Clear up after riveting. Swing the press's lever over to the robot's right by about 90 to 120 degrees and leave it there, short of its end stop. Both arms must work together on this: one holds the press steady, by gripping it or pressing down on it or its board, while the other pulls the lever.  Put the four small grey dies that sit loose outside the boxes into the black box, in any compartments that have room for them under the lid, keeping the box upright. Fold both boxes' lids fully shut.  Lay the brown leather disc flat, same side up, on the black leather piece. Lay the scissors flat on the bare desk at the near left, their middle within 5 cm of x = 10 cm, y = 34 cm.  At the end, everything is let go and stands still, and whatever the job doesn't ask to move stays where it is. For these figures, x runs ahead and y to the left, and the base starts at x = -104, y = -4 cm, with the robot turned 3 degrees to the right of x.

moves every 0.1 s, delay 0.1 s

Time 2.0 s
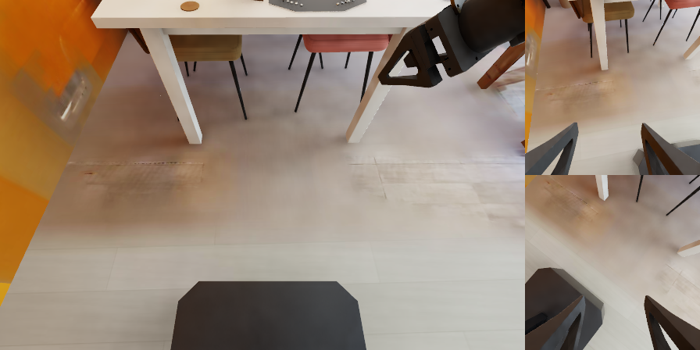C560 R548555326467584542578500562060e630539271 L397561306512567573599499484064e380566202

R496499496e504478501 L495485493e490476489
R501498497 L497489494500502501500e488471486
R499499496 L497493493498502503500
R497501496e502484501 L498491496
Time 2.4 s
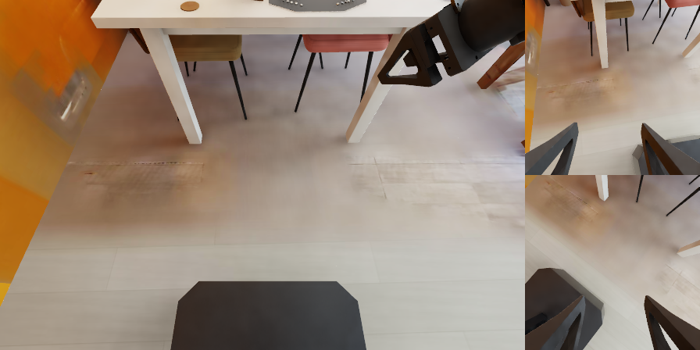C560 R548555326467584542578500562060e631533271 L394556303513568573599499484064e377558198

R497500496e503480501 L498492496e495483492
R501498497 L498493496499502500500e493479491
R498499496 L497494495498502502500
R497500496 L498493498
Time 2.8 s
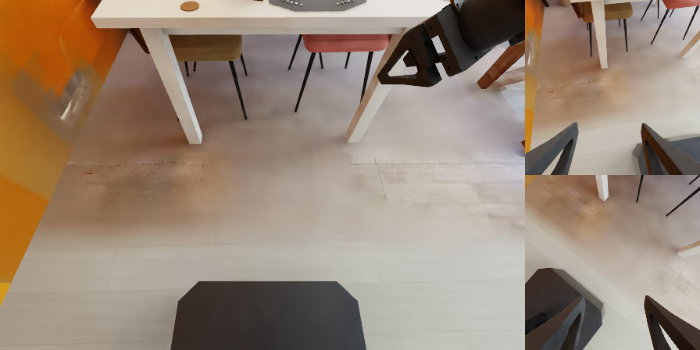C560 R548555326466584542578500562060e632529270 L394553302514567573599499483064e376554196

R497499496e501489501 L499498499e497490496
R497499496e501489501 Le497490496
R500498497
R498499496 L500497500
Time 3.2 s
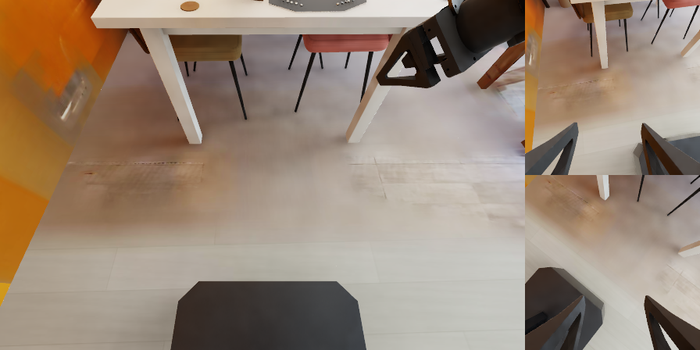C560 R548555326466584542578500562060e632527271 L393553301513568572598499483064e375552195

R498499496 L500497500
R498499497
R498499497
R499499497
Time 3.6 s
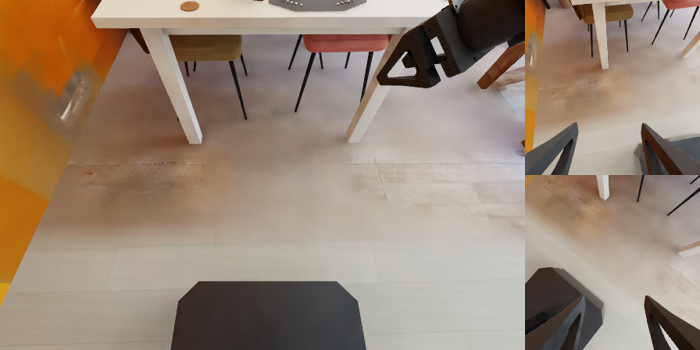C560 R548555326466584542578500562060e632527271 L393552301513567573599499483064e375552195

R498499497
R499499497
R498499497
R498499497
R498499497
R498499497 B505499502
R498499497 B510497502
R499499497 B515496502
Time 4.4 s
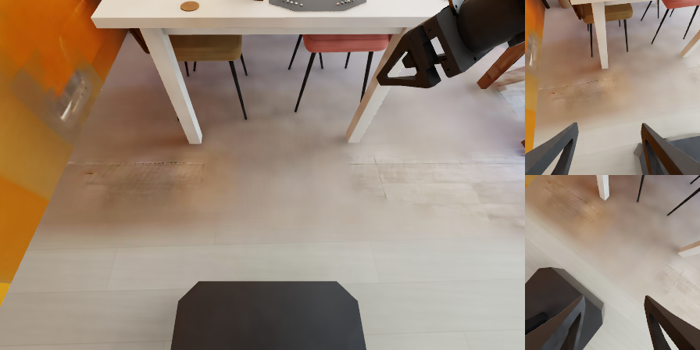C560 R548555326466584542578500563060e632527271 L393552301513568573598499482064e375551195

R499499498 B518495502
B520495502
B520495503
B520495503
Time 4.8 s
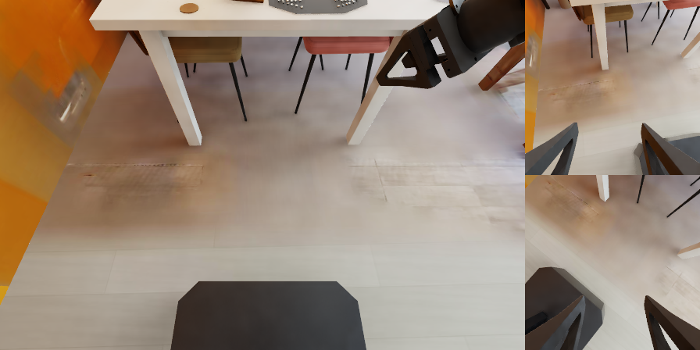C560 R546556327465584541577500564060e632528274 L393554300512567573599499484064e376553194

B520494503
B520494503
B520494502
B520494502
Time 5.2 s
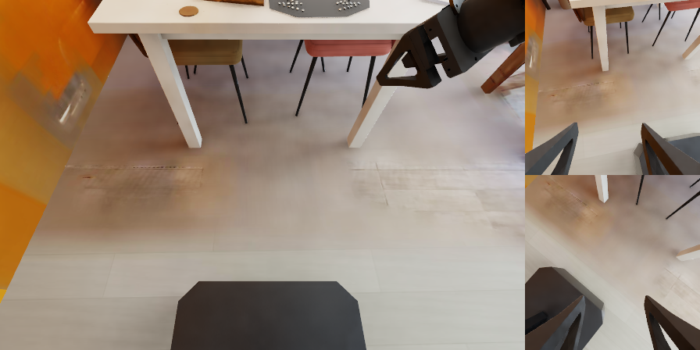C560 R549558325466584541577500563060e634530271 L395555301513567573599499483064e377554194

B520495502
B520495503
B520495503
B520494503
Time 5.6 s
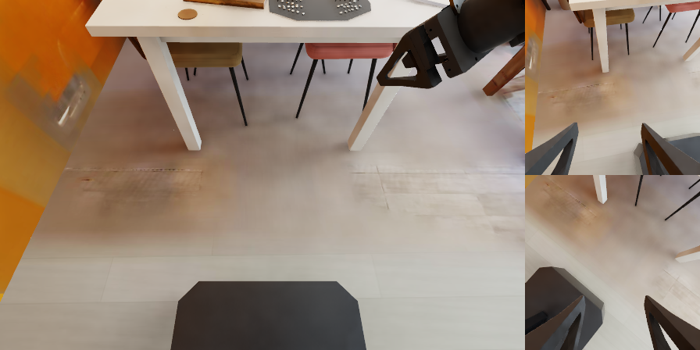C560 R553555327465584541577500564060e639527274 L399553301512567573599499484064e382552194

B520494502
B520494502
B520494502
B521495503
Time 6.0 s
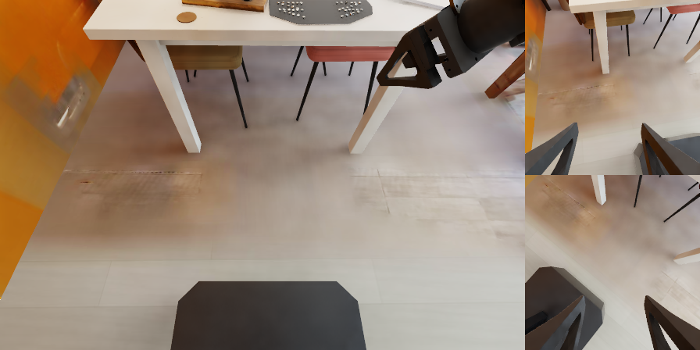C560 R551553324466584541577500564060e636525271 L397550299513567573599499483064e379549193

B521495503
B521495503
B520494502
B520494502
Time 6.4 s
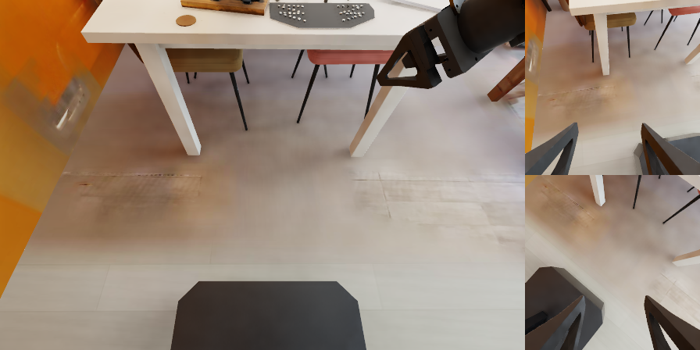C560 R546556326466584541577500564060e631527272 L392553301513567573599499483064e374552195

B520494502
B520494503
B520494503
B520494503
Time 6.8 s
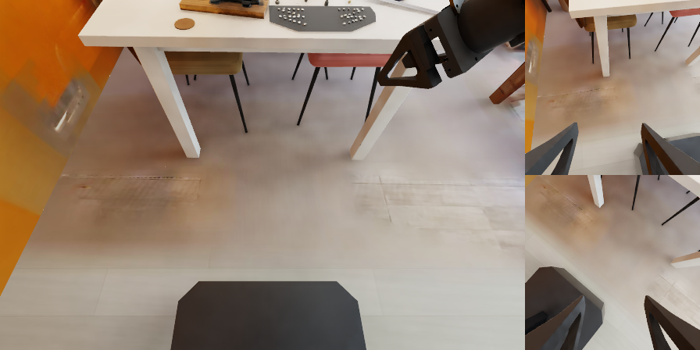C561 R548557328466584541577500564060e633529275 L394555302513567573599499484064e377554196

B520495502
B520495502
B520495502
B520494503
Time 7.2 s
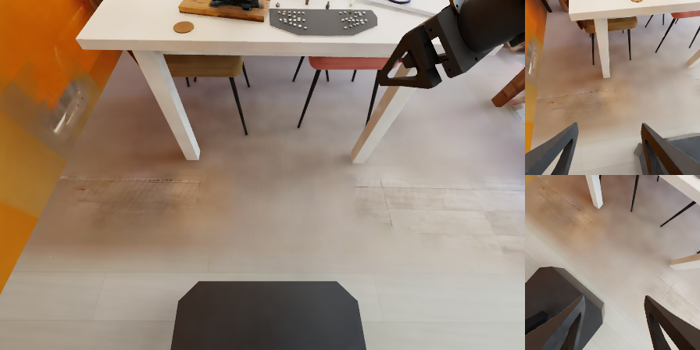C559 R547553327466584541577500564060e632525273 L393550302513567573599499483064e375550196

B520494503
B520494503
B520494502
B520495502
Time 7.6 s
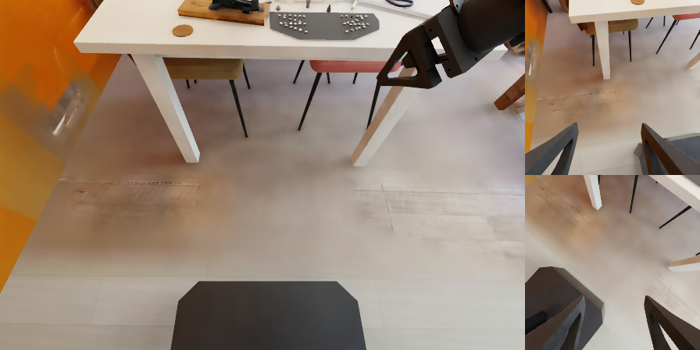C560 R549556326466584541577500563060e634528272 L395554302513567573598499483064e376553196

B520495502
B520495503
B520494503
B520494503
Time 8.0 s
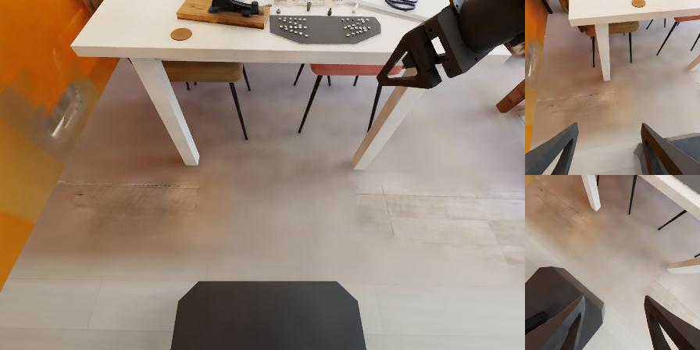C560 R545559324466584541577500564060e630531270 L391557299513567573599499483064e373556193

B520494503
B520494502
B520494502
B520494502
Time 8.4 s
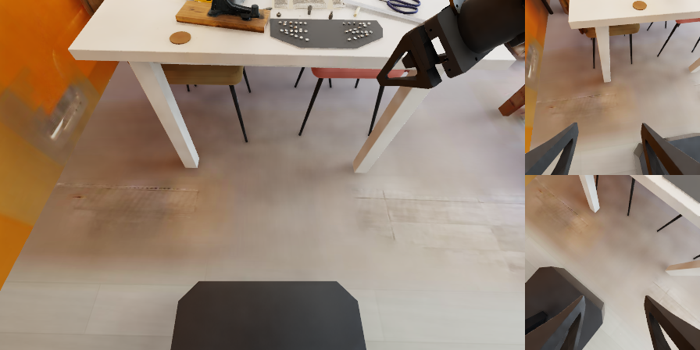C560 R546552324465584541576500564060e632524271 L393550298512567573599499484064e376549191

B520495503
B520495503
B520495503
B520494503
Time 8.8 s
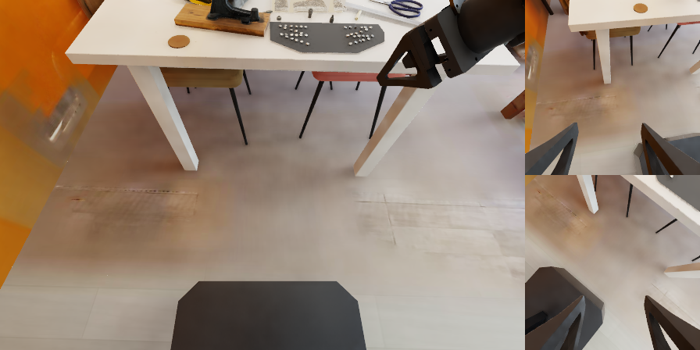C560 R548555325466584542578500563060e632527270 L393553301513567573598499482064e375552194

B520494502
B520494502
B520494502
B520494503
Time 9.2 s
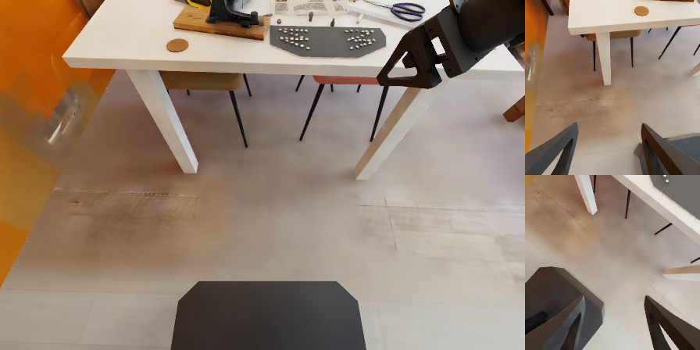C560 R549555325466584541577500564060e634527271 L395553300513567573599499483064e377552194

B520494503
B520495502
B520495502
B520495502
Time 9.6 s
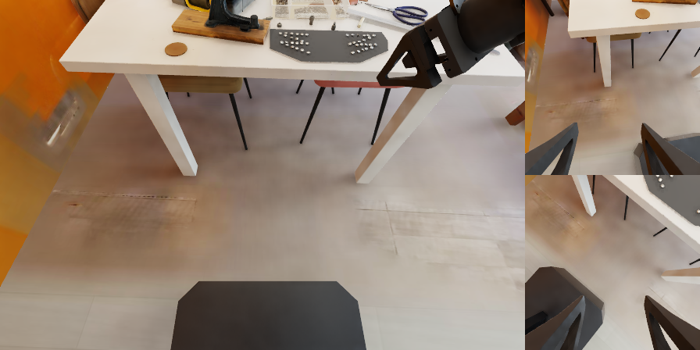C561 R548555324466584542578500563060e632527269 L394553301514567573598499482064e375552194

B520494503
B520494503
B520494503
B521494503
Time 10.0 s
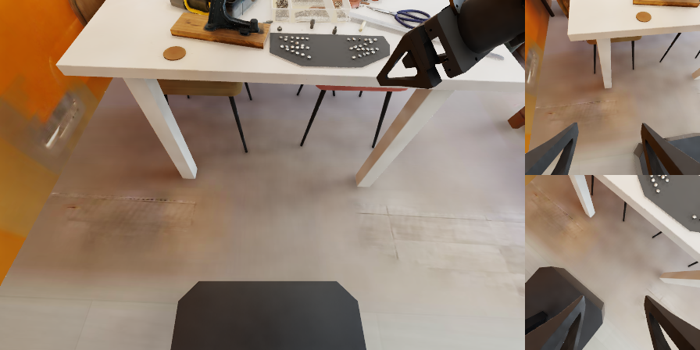C560 R547556324466584541577500564060e632528270 L393554299513567573599499483064e375553193

B521494502
B520494502
B520494502
B520495503
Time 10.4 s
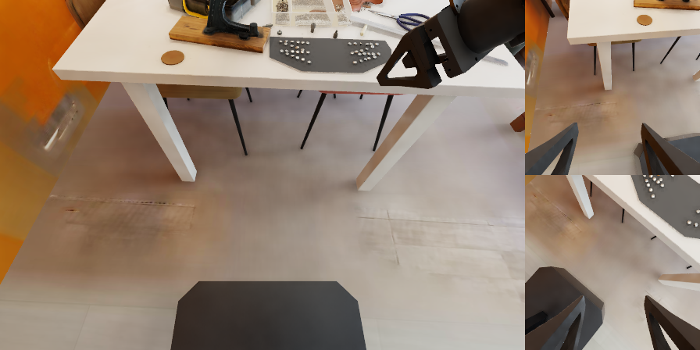C560 R546556327466584541577500563060e631527272 L392553302513567573598499483064e374552196

B520495503
B520495503
B520494502
B520494502
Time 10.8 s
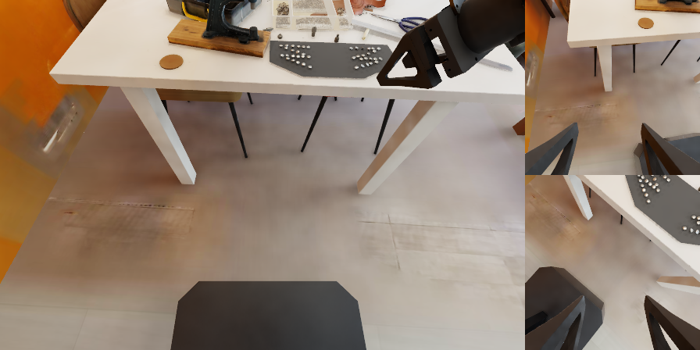C560 R548555326465584541577500564060e633527273 L394552300512567573599499484064e377551194

B520494502
B520494503
B520494503
B520494503
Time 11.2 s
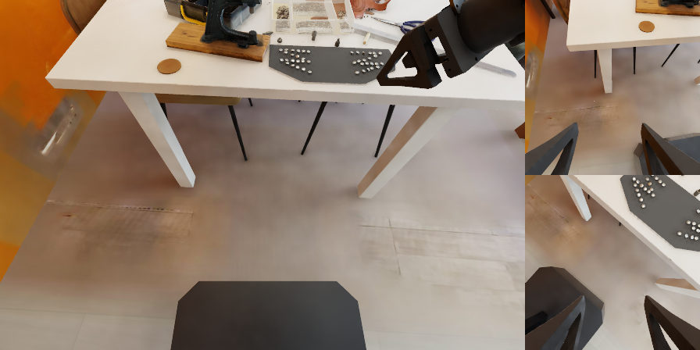C560 R545554330466584541577500564060e630526277 L391552305513567573599499483064e374551199

B520494503
B520495502
B520495502
B520495502
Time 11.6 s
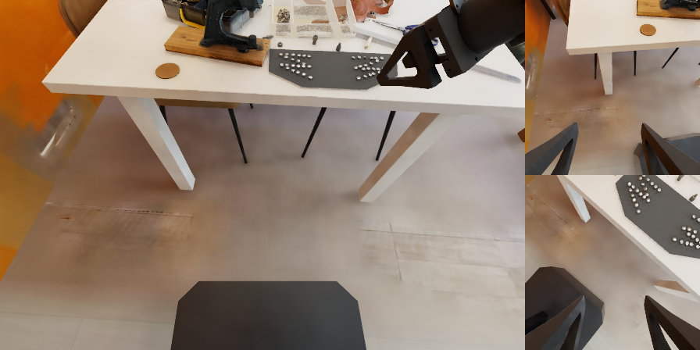C560 R545553330466584541577500564060e631525276 L392551305513567573599499483064e374550199

B520494503
B520494503
B520494503
B520494502
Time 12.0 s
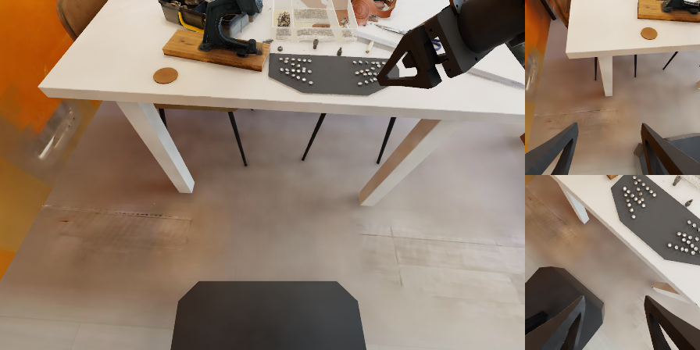C560 R549556326466584541577500564060e634528273 L395553302513567573599499483064e377552195

B520494502
B520494503
B520494503
B520495503
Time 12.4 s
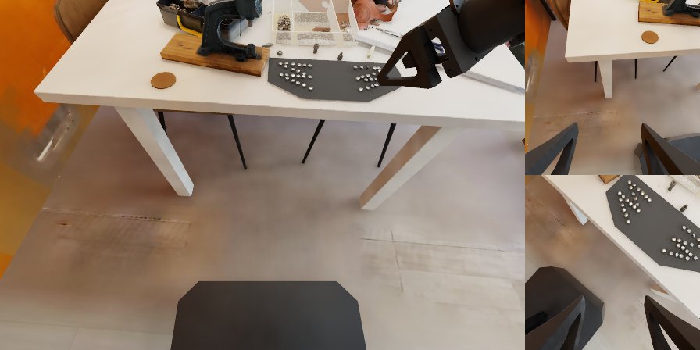C560 R549554325466584542578500563060e634526270 L395552302514567572598499482064e376551196

B520495502
B520495502
B520494502
B520494503
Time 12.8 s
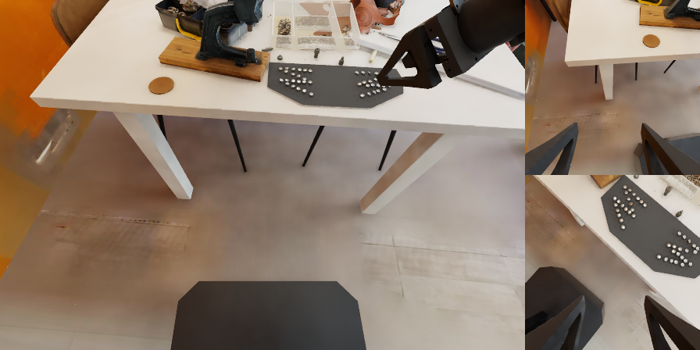C560 R548554328465584541577500564060e633526274 L394552302512567573599499484064e377551195

B520494503
B520494503
B520494502
B520494502
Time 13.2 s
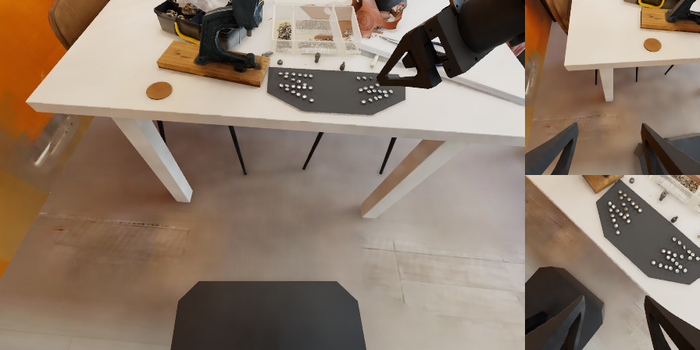C561 R544554329466584542578500563060e629526274 L390551305514567573598499482064e372550199

B520494502
B520494503
B520494503
B520495503
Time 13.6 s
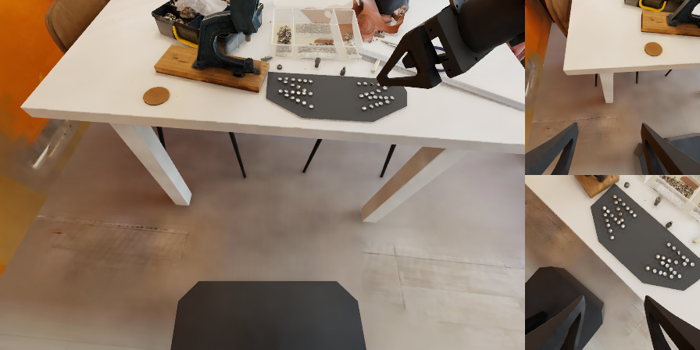C560 R545555326466584541577500564060e630527272 L391553301513567573599499483064e373552195

B520495502
B520495502
B520494502
B520494503
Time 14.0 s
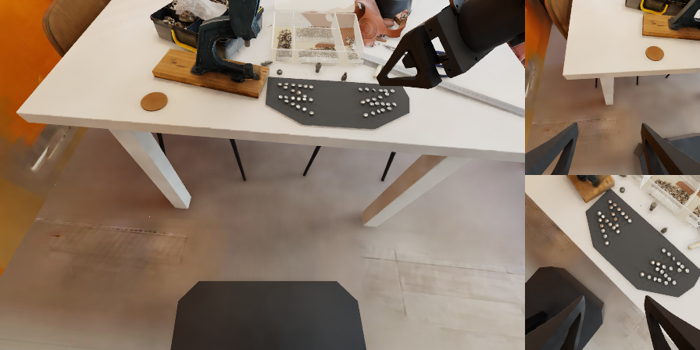C560 R549554327466584541577500564060e634526273 L395552301513567573599499483064e377551195

B520494503
B520494503
B520494502
B520494502
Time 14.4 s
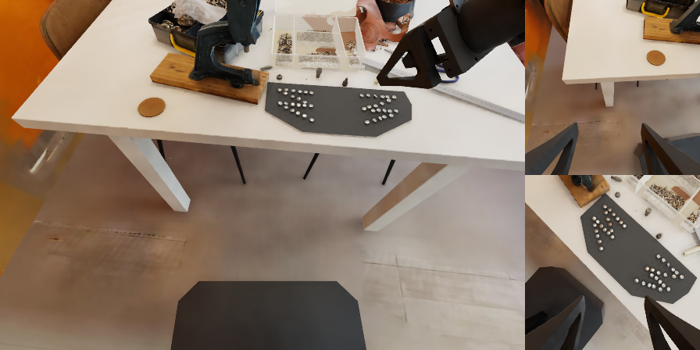C560 R548557327465584541577500564060e634529274 L394555301512567573599499484064e377554194

B520494502
B520494503
B520494503
B520494503
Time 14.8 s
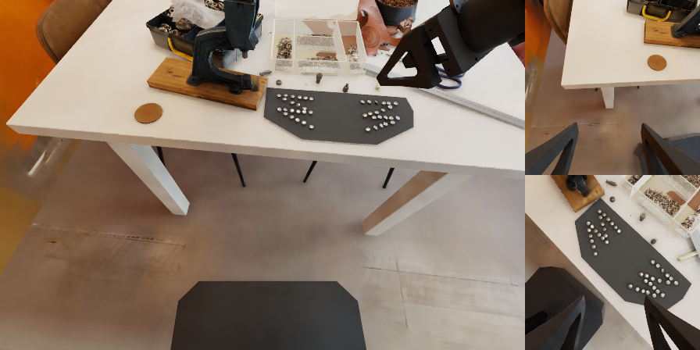C561 R549554326465584541576500565060e635526274 L396551299512567573599499485064e380550192

B520495503
B520495502
B520495502
B520494503
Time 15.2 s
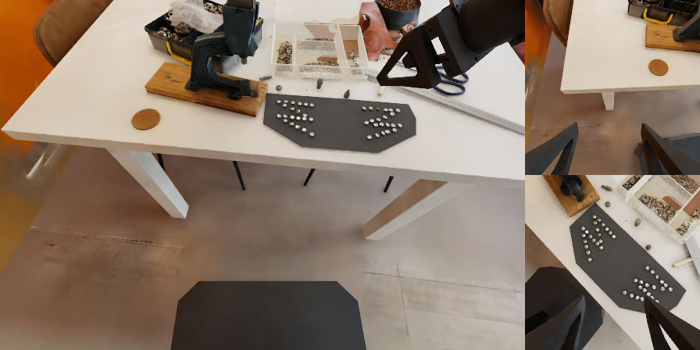C560 R548554325466584541578500563060e632526271 L393552301513567573598499482064e375551195

B520494503
B520494503
B520494502
B520494502
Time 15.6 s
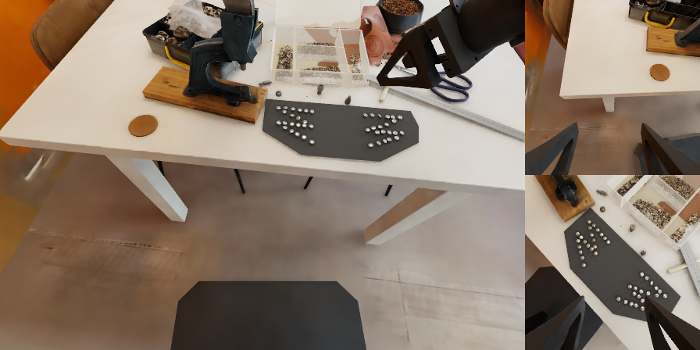C560 R544558328465584541577500564060e630530275 L391556302512567573599499484064e374555195

B520494502
B520494502
B520494503
B520494503
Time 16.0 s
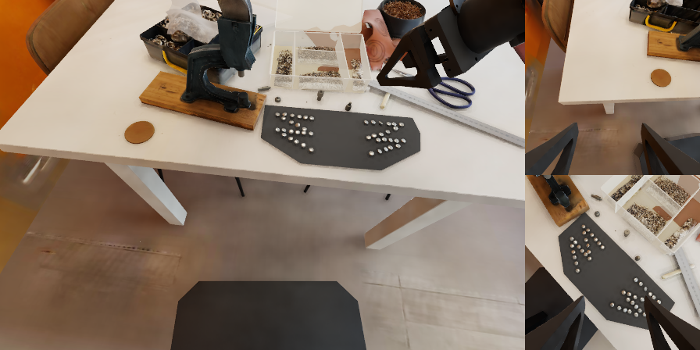C560 R546557327466584541577500563060e631528273 L392554302513567573598499483064e374553196

B520494503
B520494503
B520494502
B520495502
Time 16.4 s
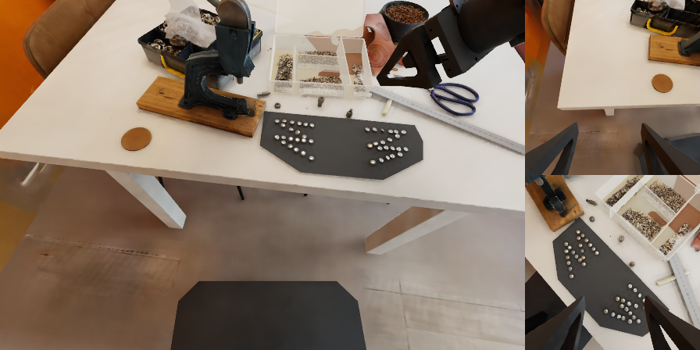C560 R547554326465584541577500564060e632526273 L393552300513567573599499484064e376551194

B520495502
B520495502
B520494503
B520494503
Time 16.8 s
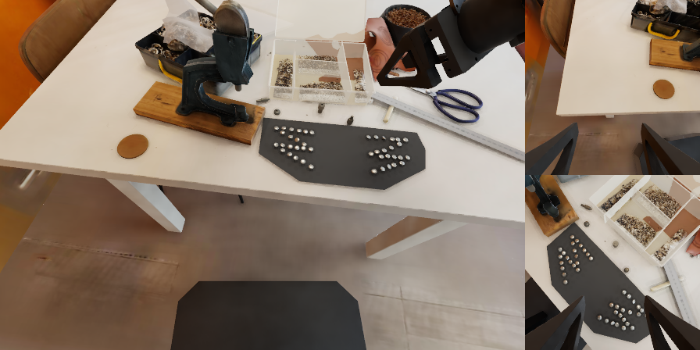C560 R549554324466584541577500564060e634526270 L395551299513567573599499483064e378550192

B520494503
B520494502
B520494502
B520494502
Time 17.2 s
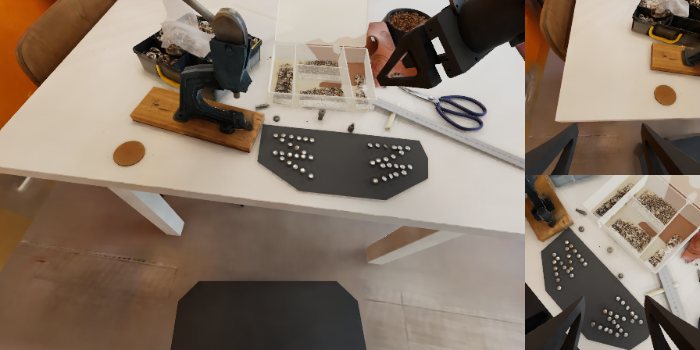C560 R547555327465584541576500564060e633527274 L393553301512567573599499484064e377552194

B520494503
B520494503
B520494503
B520494503
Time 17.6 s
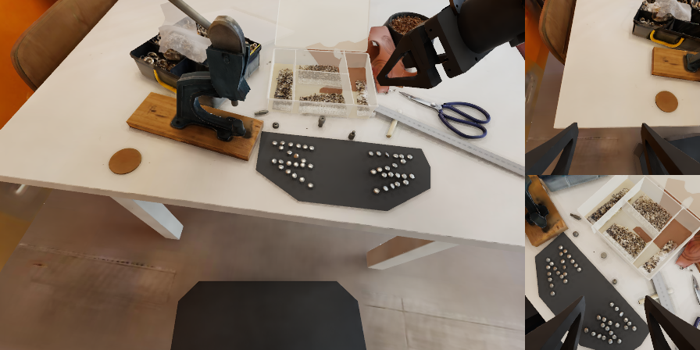C561 R547557327466584541577500563060e632529273 L393555302513567573599499483064e375554196

B520494502
B520494502
B520494502
B520495503
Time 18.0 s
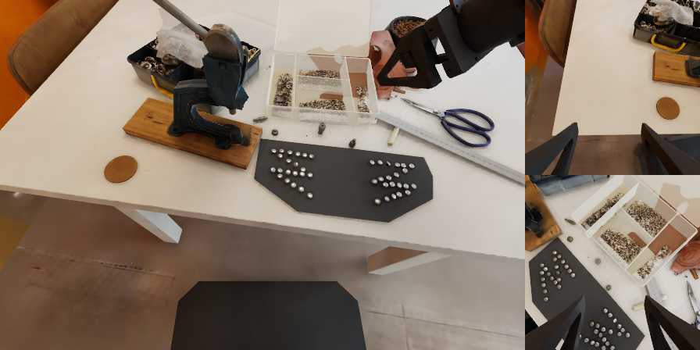C559 R549556326466584541577500564060e634528272 L395554300513567573599499483064e378553194

B520495503
B520495503
B515495502
B510496501
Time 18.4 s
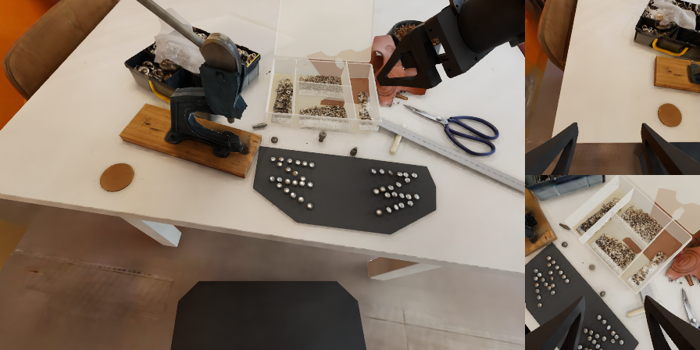C561 R547558326466584541577500564060e632530272 L393556301513567573599499483064e375555194

B505497500
hold
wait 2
R501506497498500501500
R502512495496501501500
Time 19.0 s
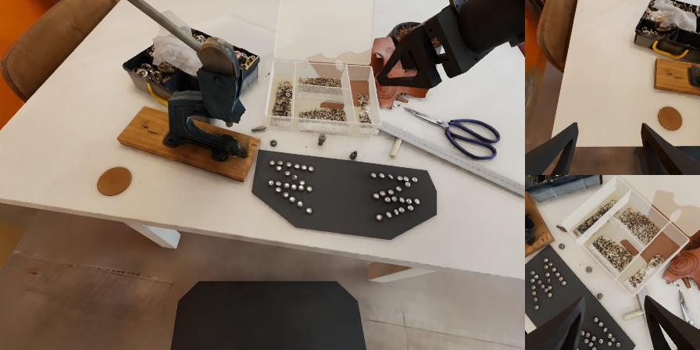C561 R547556323466584541577500564060e632528269 L393553299513567573599499483064e375552193

R505522490492501502494
R505530486489501504494
R509535485487502504488e508505486
R508536485487502504488e507505486
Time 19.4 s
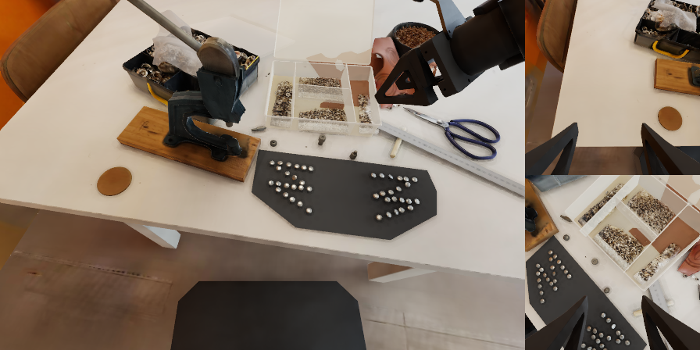C561 R547563319461586532577511563052e633530266 L393553299513567573599499483064e375552193

R510531490489503502493
R507532490488502503491
R506530491489502504491
R507530492490503503495
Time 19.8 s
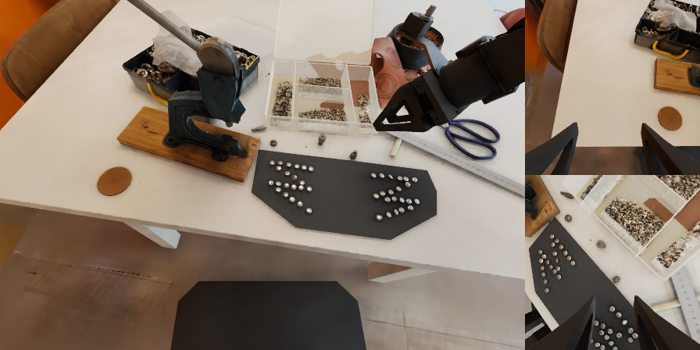C561 R549574314456588520576524560036e635532263 L393553299513567573599499483064e375552193

R506521495493502501500
R501517498496501500500
R498516501
R497517500
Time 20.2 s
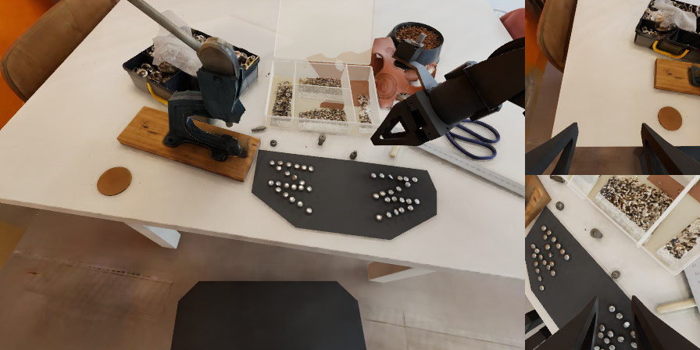C561 R550581312455588515577530557034e636534261 L393553299513567573599499483064e375552193

R496514501
R497509501
R498509501
R497510501
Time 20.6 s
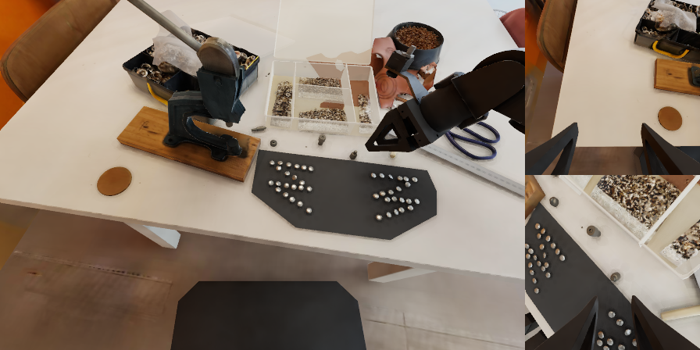C561 R549584312455588514577531557034e635536262 L393553299513567573599499483064e375552193

R496512501
R497511500
R498509501
R499508501
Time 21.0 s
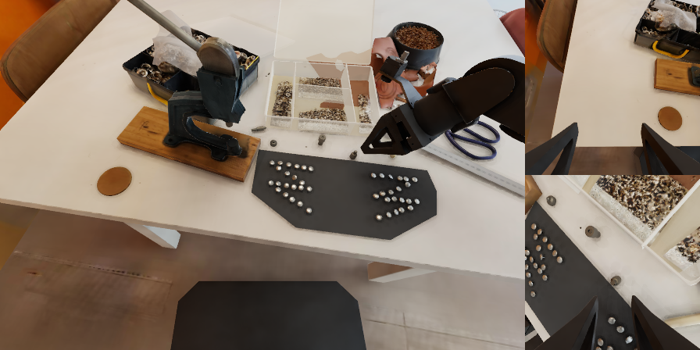C561 R548587312455588514576531557034e634537263 L393553299513567573599499483064e375552193

R498507500
R499506500
R499505500
R499504500
